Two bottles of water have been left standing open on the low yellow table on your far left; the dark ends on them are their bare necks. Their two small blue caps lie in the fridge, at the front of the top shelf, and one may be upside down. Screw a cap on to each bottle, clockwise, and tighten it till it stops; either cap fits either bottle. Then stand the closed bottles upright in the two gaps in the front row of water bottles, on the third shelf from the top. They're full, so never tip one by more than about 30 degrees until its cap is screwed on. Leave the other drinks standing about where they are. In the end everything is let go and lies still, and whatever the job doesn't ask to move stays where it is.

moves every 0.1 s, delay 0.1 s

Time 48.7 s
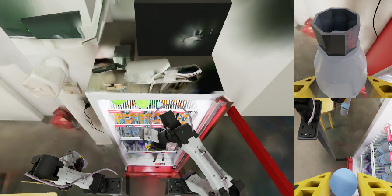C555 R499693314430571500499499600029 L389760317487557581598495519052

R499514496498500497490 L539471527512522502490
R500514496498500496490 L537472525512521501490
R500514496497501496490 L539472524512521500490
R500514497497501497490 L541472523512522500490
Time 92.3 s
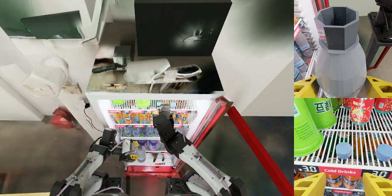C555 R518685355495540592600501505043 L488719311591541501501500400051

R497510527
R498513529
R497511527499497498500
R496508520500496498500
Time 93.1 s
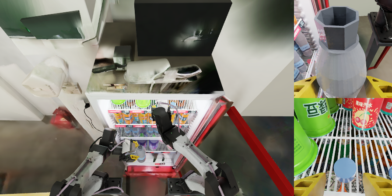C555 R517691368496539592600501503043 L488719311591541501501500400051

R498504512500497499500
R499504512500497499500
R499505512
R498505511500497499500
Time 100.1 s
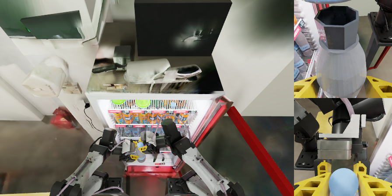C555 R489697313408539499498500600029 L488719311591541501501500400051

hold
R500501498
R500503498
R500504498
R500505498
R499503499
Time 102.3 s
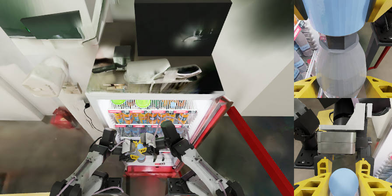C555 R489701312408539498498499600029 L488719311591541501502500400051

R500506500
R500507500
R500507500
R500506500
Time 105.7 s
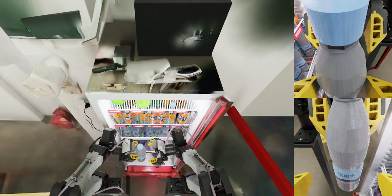C555 R501726311405532497498505600078 L488719312591542503503500400051

R486512507505499508500 L500502499
R485513504499500506500
R488510500494500503500 L500502499
R487504503494501502500
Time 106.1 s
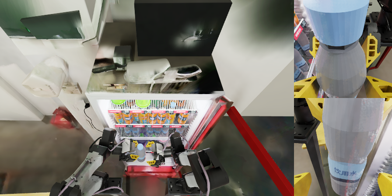C555 R497733311403525497497499600078 L488719312591542503503500400051

R485499507
R486499509
R488499510499503499500
R489498511500503499500
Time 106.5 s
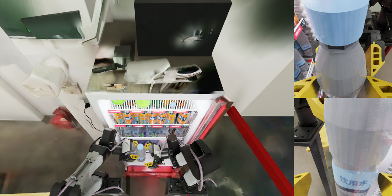C555 R493734310403525495495502600078 L488719312591542502503500400051

R491496512502503500500
R490494512503502501500
R489493511503502501500
R488493511503502501500
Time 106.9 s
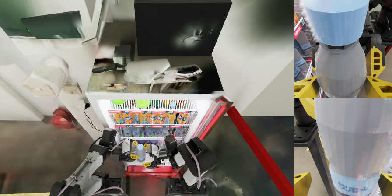C555 R491735310404526496497504600078 L488720312591542502503499400051

R490492511504502502500
R492492511504501502500
R494492511503501502500
R495492511504501502500
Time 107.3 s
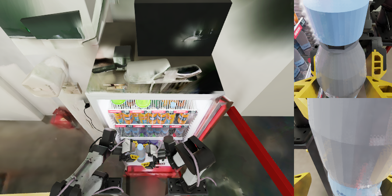C555 R490735310403526496497504600078 L488720312591542502503499400051

R495492511504501502500
R495492511504501502500
R495492511504501502500
R495493510504501501500
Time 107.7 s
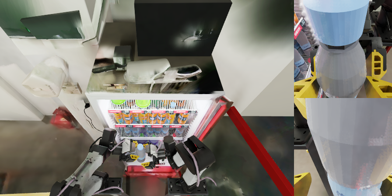C555 R490735310403525496497504600078 L488719312591542502503499400051

R496495508503501501500
R498496505
R499498503
R500498502
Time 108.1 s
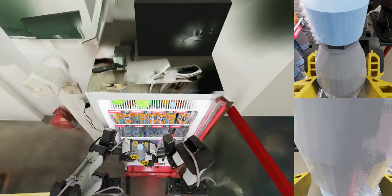C555 R489734312403525497498502600078 L488719312591542502503499400051

R500499501
hold
hold
R500499501501500500460
R500499501501500500460
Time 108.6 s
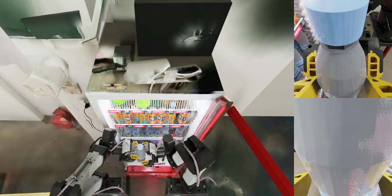C555 R489734312403525498498501600058 L488719312591542502503499400051

R500499500501500500460 L500500500500500500524
R500499500501500500460 L500500500500500500524
R500499500501500500460 L499500500500500500520
R499496497501498502460 L497506503500498504500
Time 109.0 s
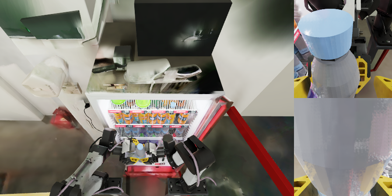C555 R489735314404527501501502600055 L489717310593537499500500400074

R499495496501497502490 L496508505500497505500
R499495495501497502490 L497508505500497505500
R499495496501497502490 L488506504500497505500
R499495496501497502490 L479504504500497504500
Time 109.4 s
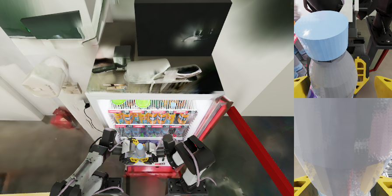C555 R489735313404527500501502600055 L488719310592540499501497400074

R499496496501497502490 L475495507501495503500
R500497498 L478487509503494502500
R500498499 L485480510502490503500
L490477510499486505500
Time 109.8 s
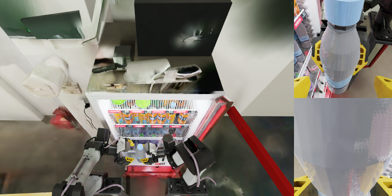C555 R489734312403525498498501600055 L480716311590544505509492401074

L491477508493481507500
L491481508486477508500
L491485507482475508500
L491486506481474507500
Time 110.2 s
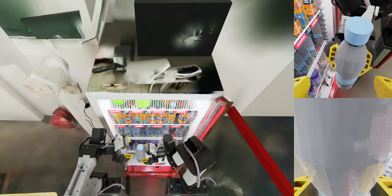C555 R489734312403525498498501600055 L478708313584551519527490404074

L491487505481473507500
L491487505482473507500
L490487505482472507500
L489487505483472507500
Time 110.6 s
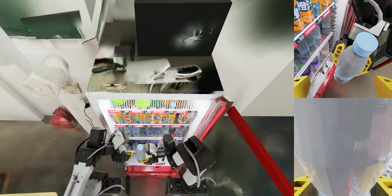C555 R489734312403525498498501600055 L477701313575560528548480415074

L489489505484471506500
L488490506485470506500
L487490505485470506500
L487490506485469506500
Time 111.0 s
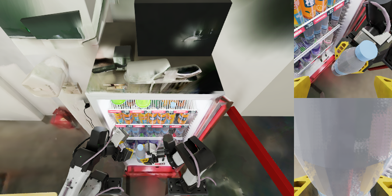C555 R489734312403525497498501600055 L475696312562570535569471434074

L488491506486470506494
L488493507486469507494
L489494507486469507495
L490494507487469506500
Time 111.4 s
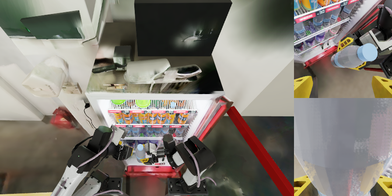C555 R489734312403525497498501600055 L474693311551578536583468454067

L491494506487468505500
L492494505488469505500
L495494506489469505494
L497495506489469504494
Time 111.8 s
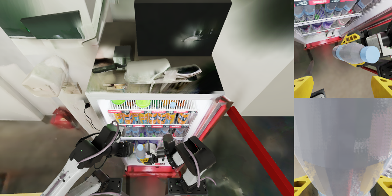C555 R489734312403525497498501600055 L474691310537587533593468480064

L500496505489469504495
L502497504489470504500
L506499505489471504500
L508500505489471504500
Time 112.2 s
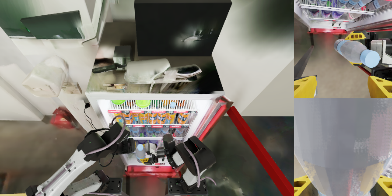C555 R489734312403525498498501600055 L477691310523594525596474512059

L511502505489471504494
L513502504490471504494
L516504505490472504495
L517506505490473504500
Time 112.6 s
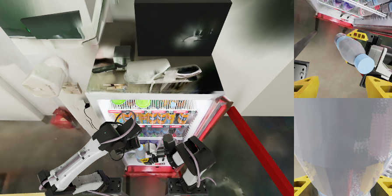C555 R489734312403525498498501600055 L482692311513598516591482538052

L511505505493479503500
L510505503494482502500
L509504502494484502500
L510505501494485503500
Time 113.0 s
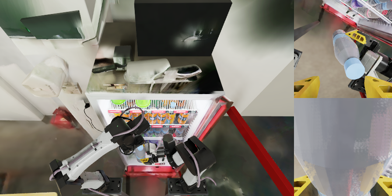C555 R489734312403525498498501600055 L486693312509599510583487554051

L510506501495487503500
L506504501497491502500
L505503501497492502500
L505503501497492502500
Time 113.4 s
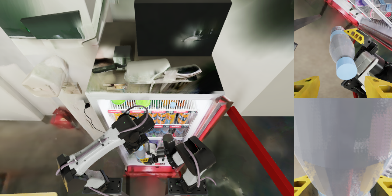C555 R489734312403525498498501600055 L489694313508599507579490560051

L507505502496491502500
L506506501496491503500
L504504501497493503500
L501503501499495502500
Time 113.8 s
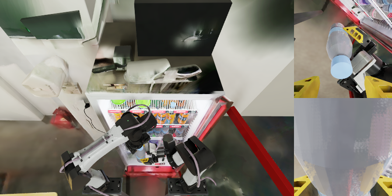C555 R489734312403525498498501600055 L491695313506600503575493566051

L500502500500497502500
L499502500500498502500
L499502501
L499502501
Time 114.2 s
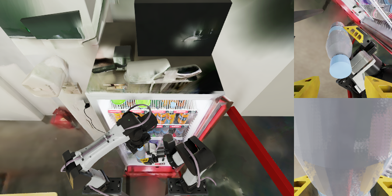C555 R489734312403525498498501600055 L491695313507600503574493567051

L499502501
hold
hold
L498500501
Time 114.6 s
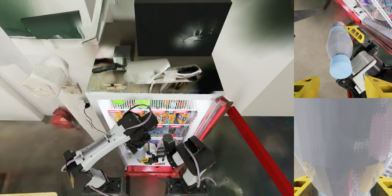C555 R489734312403525498498501600055 L491695313505600502573495568051

L499500501
hold
hold
hold
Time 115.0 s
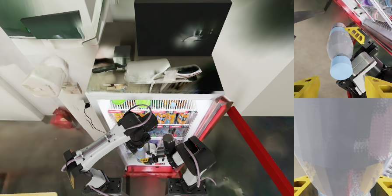C555 R489734312403525498498501600055 L491695313505600503573495568051

L500504500499500502500
L501509499499500503500
L501515498498500504500
L500518498498500504500
L497518498498499504500
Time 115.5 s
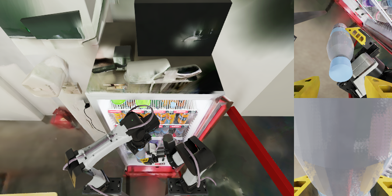C555 R489734312403525498498501600055 L491698313501600501574498568051

L498517498498499504500
L498516498498499503500
L498514498
L497513498
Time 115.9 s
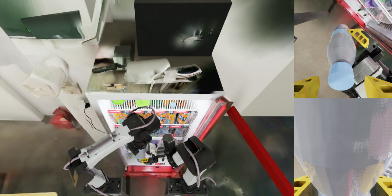C555 R489734312403525498498501600055 L491700313500600501573500568051

L497511498
L498510498
L498508498
L498507499499500501495
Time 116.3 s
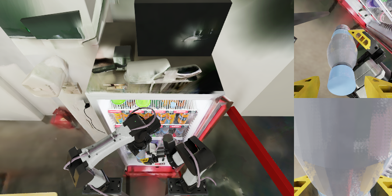C555 R489734312403525498498501600055 L491701313499600501573500568051

L498508498499500501495
L498507498499500501492
L498505498499500501492
L499502499500500500492
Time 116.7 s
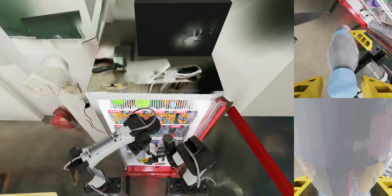C555 R489734312403525498498501600055 L491703312498600500573501568039

L499501500500500500492
L499500500500500500492
L499500500500500499492
L499500499500500500492
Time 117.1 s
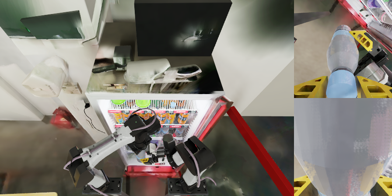C555 R489734312403525498498500600055 L491703312499600500573501568029

L498499499500500500492
L498499499500500500495
L499499499500500500495
L499502499500500500506
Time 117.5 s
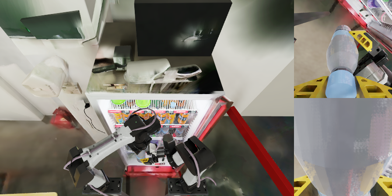C555 R489734312403525498498500600055 L491703312499600500573501568029

L499505500
L499508499
L499509498
L499508498498523502500
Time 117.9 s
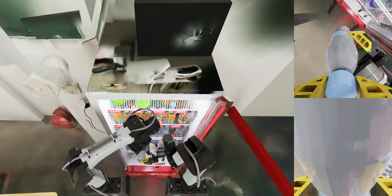C555 R489734313403526499499501600055 L491704313500600502574498567029

R499498498 L499507497498545503500
R499498498 L499507497498564504500
R500498498 L499507497498574504500
R500498498 L499506497498578504500
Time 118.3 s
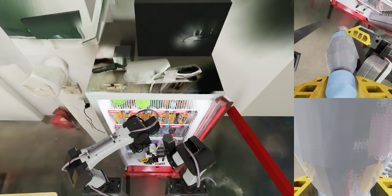C555 R489734313404526499499501600055 L491704313500600503596499527029

R499498498 L498507497498581505500
R499499498 L499506497498581505500
R500500498 L499506497498582505500
R500501498 L499505498499582504500
